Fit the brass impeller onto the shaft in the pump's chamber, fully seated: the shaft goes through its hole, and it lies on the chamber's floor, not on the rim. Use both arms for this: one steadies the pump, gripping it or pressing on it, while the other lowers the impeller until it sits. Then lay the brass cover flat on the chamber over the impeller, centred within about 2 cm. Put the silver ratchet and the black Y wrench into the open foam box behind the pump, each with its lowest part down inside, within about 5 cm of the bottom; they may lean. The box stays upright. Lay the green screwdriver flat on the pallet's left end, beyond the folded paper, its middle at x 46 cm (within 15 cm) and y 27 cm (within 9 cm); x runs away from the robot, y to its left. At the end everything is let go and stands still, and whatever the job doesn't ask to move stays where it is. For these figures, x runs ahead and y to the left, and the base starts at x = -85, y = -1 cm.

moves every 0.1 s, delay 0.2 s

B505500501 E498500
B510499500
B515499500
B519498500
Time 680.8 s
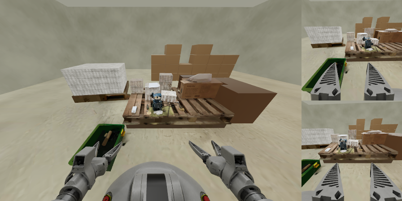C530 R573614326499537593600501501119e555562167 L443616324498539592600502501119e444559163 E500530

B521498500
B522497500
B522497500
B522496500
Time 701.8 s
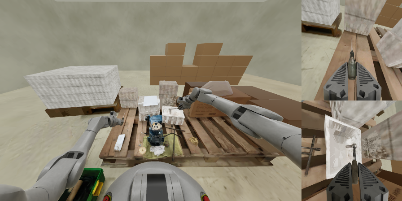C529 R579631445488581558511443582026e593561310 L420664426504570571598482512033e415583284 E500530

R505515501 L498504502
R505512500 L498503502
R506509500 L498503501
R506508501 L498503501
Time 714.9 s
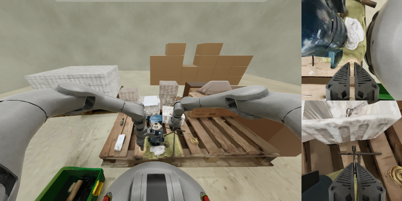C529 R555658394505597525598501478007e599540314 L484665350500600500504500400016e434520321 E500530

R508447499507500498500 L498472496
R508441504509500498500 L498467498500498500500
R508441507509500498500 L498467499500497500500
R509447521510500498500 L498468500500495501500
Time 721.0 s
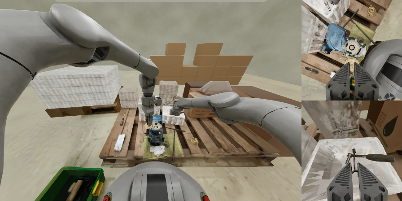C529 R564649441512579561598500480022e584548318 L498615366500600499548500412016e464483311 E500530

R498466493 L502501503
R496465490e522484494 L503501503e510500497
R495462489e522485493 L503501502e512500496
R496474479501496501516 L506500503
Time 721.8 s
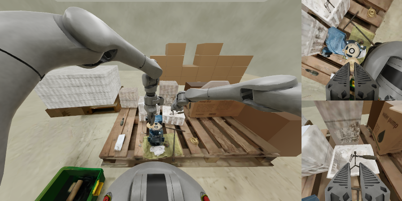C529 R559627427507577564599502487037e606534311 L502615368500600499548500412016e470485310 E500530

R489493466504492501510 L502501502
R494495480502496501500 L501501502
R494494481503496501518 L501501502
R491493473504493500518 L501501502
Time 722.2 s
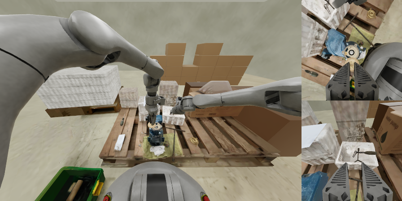C529 R555624414499573568600504497057e617532302 L503615369500600499548499412016e472486310 E500530

R488494465504492500510 L502502503
R493494480503496501500 L501502502e507501497
R493495480503496501517 L501502501e507500497
R490494473504493501517 L505499502
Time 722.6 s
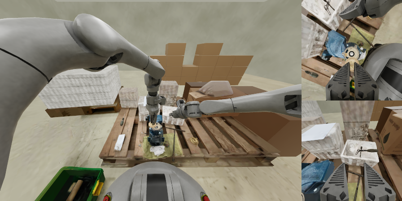C529 R552623404493571570600504505069e622532295 L504615370499600499548500412016e474487310 E500530

R487494466504492501510 L506499502
R492494481503496501500 L502501502
R491495481503496501518 L501502501
R487494473504493500518 L501502502
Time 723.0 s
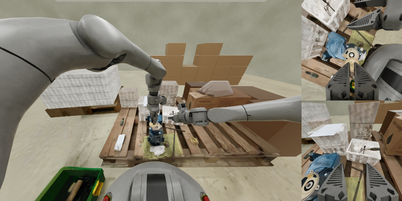C529 R548621393486567573599504515089e628534286 L506615371500600499548499412016e476488310 E500530

R485495466504492501511 L502501503
R491496481502495501500 L500501502
R488498481502495501510 L500502502
R480497475504492500510 L501502502
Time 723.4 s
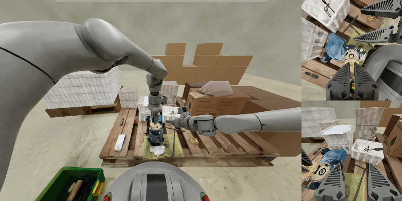C529 R544620384480564574597504523102e630535279 L508615371500600499548499412016e478489310 E500530

R476499469503491501506 L501502503
R485501480501495501500 L499501502
R483502482502495501505 L500501502
R476502477504493501505 L501501502
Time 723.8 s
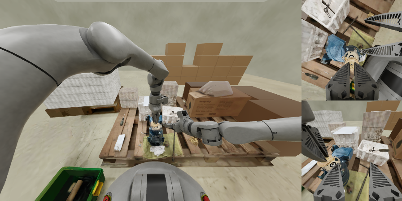C529 R536619375472560575594503533111e632537274 L509615372500600499548499412016e479491310 E500530

R472503473503492501500 L502502502
R482502483501495500500 L500502502
R479505488502495500506 L500502502
R470507487504492501506 L501501503
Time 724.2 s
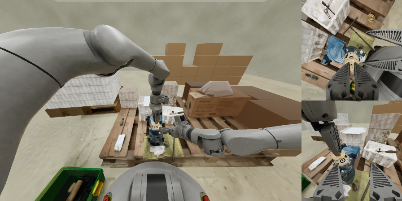C529 R528619368465556575591502541115e632539275 L511615373500600499548499412016e481492310 E500530

R468510485503491501500 L501501503
R474517500501495500500e487508528 L502502502e501504502
R478519513 L501502502
R482517517 L501502501
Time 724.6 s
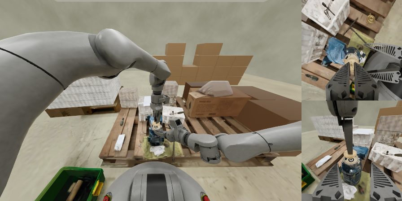C529 R518622365458553574587501549118e629541281 L512615374500600500547500412016e482494310 E500530

R486515512 L500502502
R490512510 L499504501
R492510509 L497505500
R495506506 L497504501
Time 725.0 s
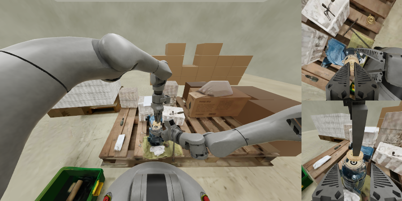C529 R513628372458553574587500549118e623544290 L513615374500600499548499412016e483496310 E500530

R496503502500500501495e498507499 L497507501
R497502501500500501495e500507498 L497509501
R499504499499500500495 L498507501
R499501500500500500494 L499507501
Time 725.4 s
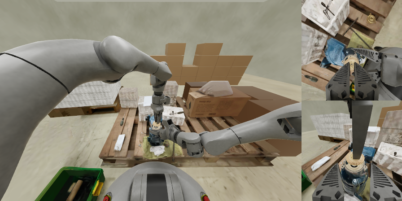C529 R512629374458553574587501549114e622546292 L513617374499600499548500412016e483497310 E500530

R499501500500500500495 L499507501
R499500500500500500494 L499507500e495502503
R499500500500500500494 L500506500
R500500500500500500494 L496507500
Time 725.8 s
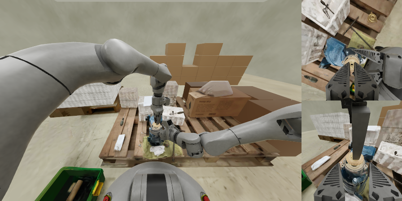C529 R511630374458553574587501549107e622546292 L514619374500600500547500412016e483498311 E500530

R500501499500500500494 L496506501
R500501499500500500494 L496504501
R501500500500500500494 L497502501
R501500500500500500495 L498502501
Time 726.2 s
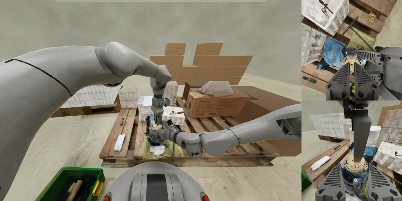C529 R511629374458553574587501549101e622547292 L513621374500600499548500412016e482499312 E500530

R501501500500500500495 L499502500
R500501500500500500507 L499501500
hold
hold
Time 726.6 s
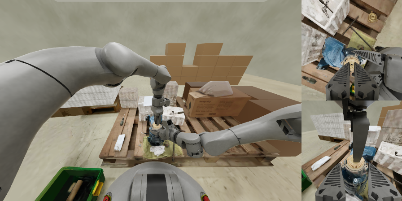C529 R511629374458553574587501549101e622547292 L513621374500600499548499412016e482499312 E500530

L498503501
L498505501
L498505500
L499503501
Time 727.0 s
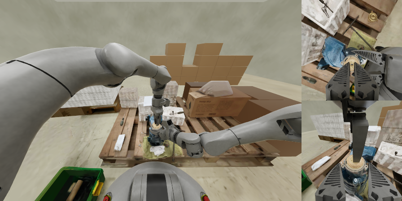C529 R511629374458553574587501549101e622547292 L512622374499600499548500412016e482499312 E500530

hold
hold
hold
hold
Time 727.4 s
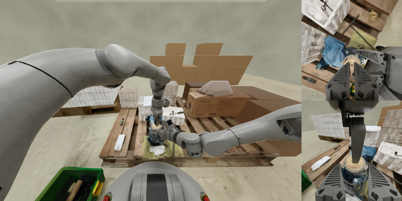C529 R511629374458553574587501549101e622547292 L512623375499600500548500412016e482500312 E500530

hold
L501500501
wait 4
L500502500
L500504500
L500504500
hold
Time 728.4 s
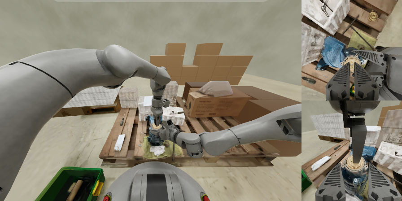C529 R511629374458553574587501549101e622547292 L512623374499600499548500412016e482500312 E500530

hold
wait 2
L500502500
L500504500
L500504500
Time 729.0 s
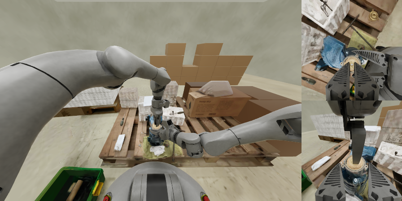C529 R511629374458553574587501549101e622547292 L512624375499600500548500412016e482501312 E500530

L500504500
L500503500
hold
hold
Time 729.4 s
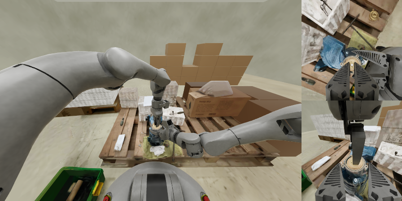C529 R511629374458553574587501549101e622547292 L512625375499600499548500412016e482501313 E500530

hold
L500501500500500500514
L500500500500500500512
R500500500500500500519 L500495499500500500507
R500500500500500500519 L500490499
R503497495500500500512 L498477498
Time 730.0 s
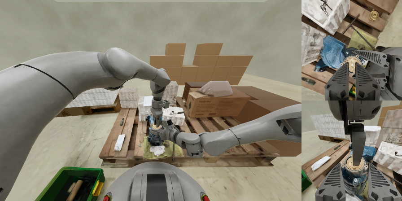C529 R511630374458553574587501549107e622547291 L512625375499600500547500412026e482500312 E500530

R505493491 L495468496
R510486482 L489475496
R514480477 L484486495
R516477476 L483492494
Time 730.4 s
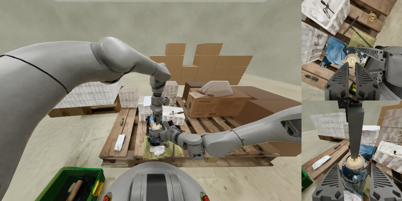C529 R513628369458553573587501549118e625545287 L510616374499600500547500412026e479494311 E500530

R525485485498497497496e520489457 L484492494
R533493493495495494500e518487452 L483493493
R534496499495496494500 L485494494
R533498502495495494494 L485495494
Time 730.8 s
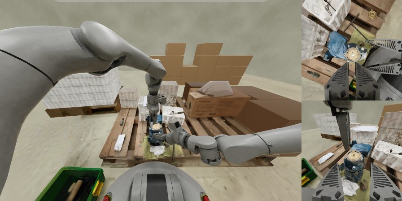C529 R524624361457559568584499554114e632541272 L502614371499600500547500412026e471487311 E500530

R535503501494494493495 L485496494
R538503503494495492500 L484496494
R537503504494495493494 L483497494
R537491515497494492495 L483497494
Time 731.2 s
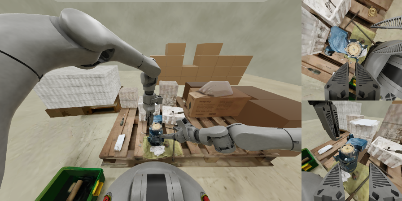C529 R536629358458570558580498560109e634537262 L496613369499600500547500412026e465483311 E500530

R538487520498494492495 L484498494e488488495
R536494514497493492494 L484498493e488488494
R537499510496493492495 L484496494
R535504505495494492500 L484496494
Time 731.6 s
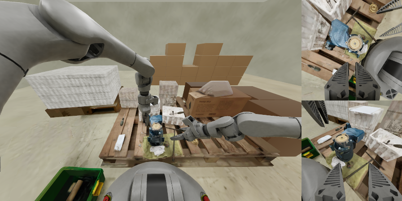C529 R550630360461578549573495568100e635532261 L489613367499600500547500412026e460480310 E500530

R535507506494494492494 L483497494
R535509507494492491495 L482497494
R533510506494493491494 L483497496
R531514505493493492494 L483497496
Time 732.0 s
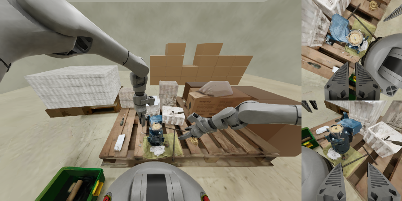C529 R564633362465586538566494575092e634526266 L483612364499600499548499412026e454477308 E500530

R531517506493492491494 L481498495
R528516506494493492500 L482498496
R526518506493493492500e490496527 L483497496
R527521509493492492500e488500531 L482497495e478496495
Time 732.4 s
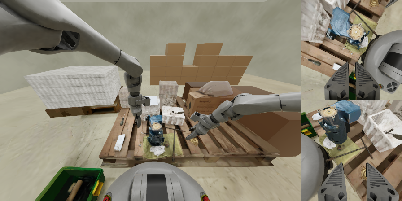C529 R578639365473593525557494582086e631519279 L475611361499600499548500412026e447474306 E500530

R527525504492493492500 L483497495e478497495
R523524507493493492500 L483498494
R522524510494493492500 L482498494
R520524509494493493500 L483498495
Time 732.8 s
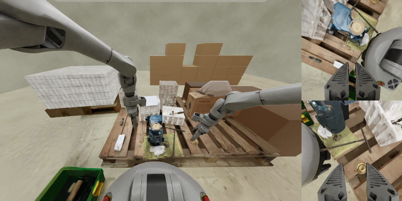C529 R588647368481597515550496587086e626519289 L469611359499600499548500412026e441473305 E500530

R511515505496495496500 L490498497
R508512505496496496500 L493498497
R509512506496496496500 L492498497
R509512506497496496500 L492498497
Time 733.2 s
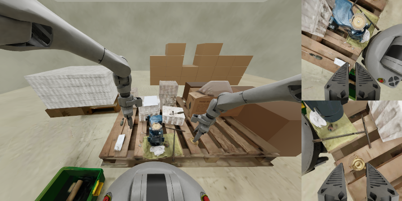C529 R594653371488599507544499590086e621521298 L464611358499600500548500412026e437472303 E500530

R507510504498497497500 L494499497
R504508504498497498500 L496499498
R503506503498497499500 L496499498
R502505502 L497499498
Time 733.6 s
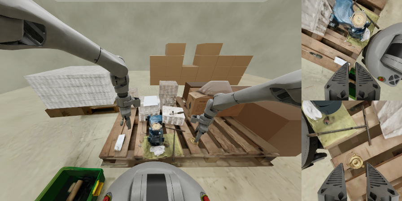C529 R598658373492600502540501592086e616524303 L461610357499600500548500412026e435472302 E500530

R502504502499498499500 L497499498
R502503502 L497499499
R501503503499498499500 L497499499
R502504503 L497499498
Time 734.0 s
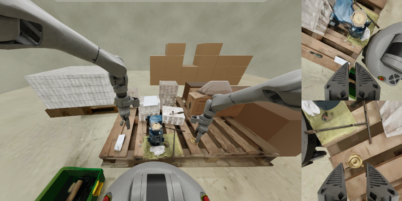C529 R600659374494600501539501592086e615526304 L460610356499600500548500412026e434471301 E500530

R500502502499499499500 L498499498
hold
hold
hold
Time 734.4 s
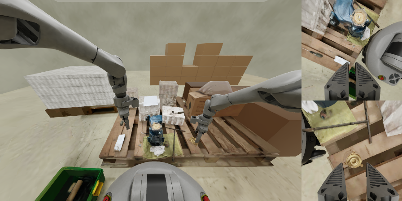C529 R600660374495600500538502593086e613527306 L459610356499600500548500412026e433471301 E500530

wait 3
R497509500500501500495
R495516501500502500495
R495518500500503500500
R496512499
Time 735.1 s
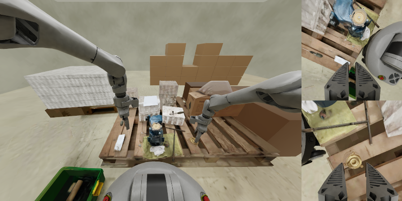C529 R599664375495600500539502592081e612529307 L459610356499600500548500412026e433471301 E500530

R498510499
R499509500
R498509500
R497508501
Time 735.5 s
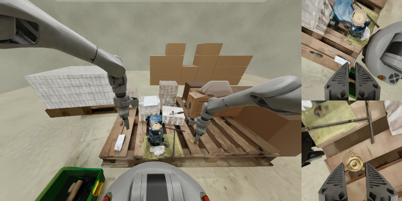C529 R599667374496600500540502592081e611532307 L459610356499600500548500412026e433471301 E500530

R497506501
R497505501
R496506501
R497505502
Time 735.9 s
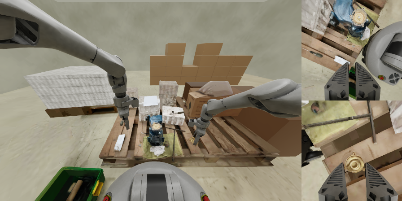C529 R599670374496600500540502592081e610534308 L459610356499600500548500412026e433471301 E500530

R497503501
R497502501
R496501501500501501494
R496500501500501501494
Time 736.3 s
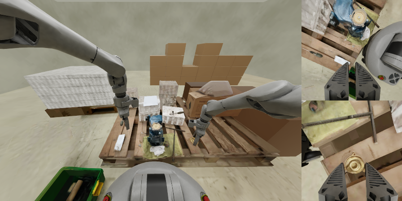C529 R599671374496600500540502592081e610535308 L459610356499600500548500412026e433471301 E500530

R497500501500501501488
R498500500500500501488
R499500500500500500489
R499500500500500500494
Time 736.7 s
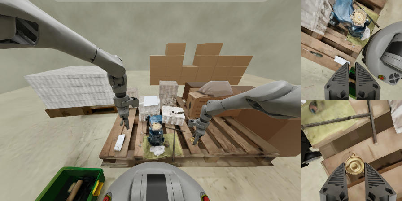C529 R599671374495600500540502591073e610535308 L459610356499600500548500412026e433471301 E500530

R499500500500500500494
R500500500500500500494
R500500500500500500504
R499492500
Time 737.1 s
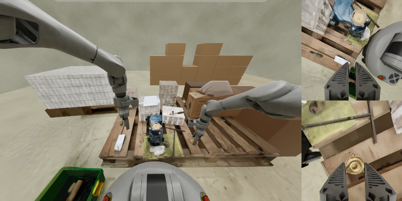C529 R598671375495600500540502592073e610534308 L459610356499600500548500412026e433471301 E500530

R499484500
R496465501
R492451501
R484445504
R479445504
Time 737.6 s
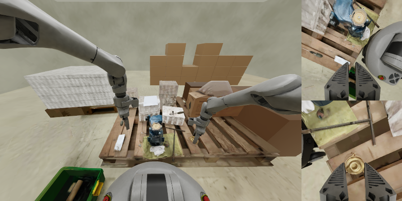C529 R595660373495600499540503592073e611527307 L459610356499600500548500412026e433471301 E500530

R477446503e502473496
R477447503501500498500e501477497
R477450503
R475451502
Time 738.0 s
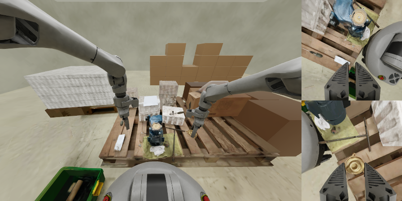C529 R585638374496600499541502591073e612514306 L459610356499600500548500412026e433471301 E500530

R466454503
R461458504
R463470503501500499500
R466479502
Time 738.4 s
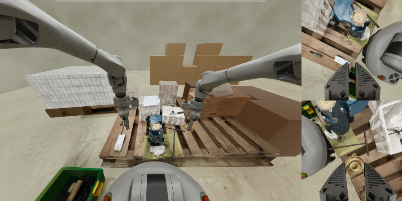C529 R572622374496600500541502591073e608507308 L459610356499600500548500412026e433471301 E500530

R469484502500499498500
R467488502e480502513
R465492503e479506514
R469499500
